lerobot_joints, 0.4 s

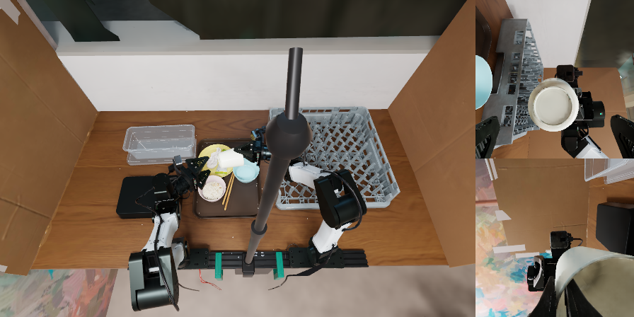R joints 22 99 51 45 -63 89, 340 41 257, 10 99 -2, -3 -2 -100, 8. L joints 7 58 15 39 54 -88, 289 153 235, 70 -72 -5, 4 -3 100, 90. Camera -140 43 1006, 51 0 -86, -1 -100 0
{"right_j1.pos": 22.1, "right_j2.pos": 99.3, "right_j3.pos": 51.3, "right_j4.pos": 44.5, "right_j5.pos": -63.4, "right_j6.pos": 88.5, "right_grip.pos": 9, "left_j1.pos": 7.2, "left_j2.pos": 57.9, "left_j3.pos": 14.6, "left_j4.pos": 38.7, "left_j5.pos": 54.1, "left_j6.pos": -87.6, "left_grip.pos": 99}

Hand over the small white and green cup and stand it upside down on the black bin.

{"right_j1.pos": 22.1, "right_j2.pos": 99.2, "right_j3.pos": 51.7, "right_j4.pos": 44.5, "right_j5.pos": -63.6, "right_j6.pos": 88.7, "right_grip.pos": 0, "left_j1.pos": 2.6, "left_j2.pos": 64.7, "left_j3.pos": 19.9, "left_j4.pos": 37.4, "left_j5.pos": 54.0, "left_j6.pos": -84.2, "left_grip.pos": 100}
